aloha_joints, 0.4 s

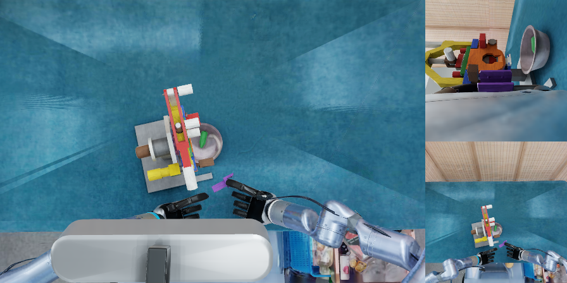R joints 38 -76 28 -109 60 22 1, 302 -73 108, 69 72 -1, 1 -3 -100, 40, tips -18 91 120, -34 119 144, -35 76 91, -47 74 74, -61 70 60. L joints -18 -111 -52 -114 -47 58 -341, 267 -13 109, 64 -77 3, 0 -3 -100, 47, tips 10 90 126, 30 125 149, 31 83 91, 43 84 73, 56 79 58. Camera 235 -33 1152, 16 0 -99, 1 -100 0
[-0.310, -1.934, -0.903, -1.982, -0.825, 1.020, -5.948, 0.46, 0.010, 0.090, 0.126, 0.030, 0.125, 0.149, 0.031, 0.083, 0.091, 0.043, 0.084, 0.073, 0.056, 0.079, 0.058, 0.659, -1.328, 0.490, -1.906, 1.041, 0.392, 0.019, 0.38, -0.018, 0.091, 0.120, -0.034, 0.119, 0.144, -0.035, 0.076, 0.091, -0.047, 0.074, 0.074, -0.061, 0.070, 0.060]

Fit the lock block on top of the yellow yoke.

[-0.351, -1.960, -0.918, -1.952, -0.819, 1.031, -5.964, 0.46, 0.010, 0.090, 0.125, 0.030, 0.124, 0.149, 0.031, 0.083, 0.091, 0.043, 0.084, 0.073, 0.056, 0.079, 0.058, 0.661, -1.328, 0.491, -1.906, 1.042, 0.392, 0.019, 0.00, -0.018, 0.091, 0.121, -0.034, 0.119, 0.144, -0.035, 0.076, 0.091, -0.047, 0.074, 0.074, -0.061, 0.070, 0.060]
